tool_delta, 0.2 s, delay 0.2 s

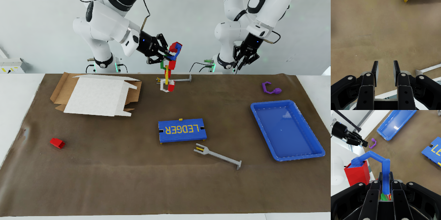R 29 548 664, 80 59 7, -37 58 -73, 14. L 375 663 744, -32 91 -26, -95 -30 11, 27. Camera 876, 2 82 58, 100 -2 0

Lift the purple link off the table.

R506502505515492481486 L475435504513491500501
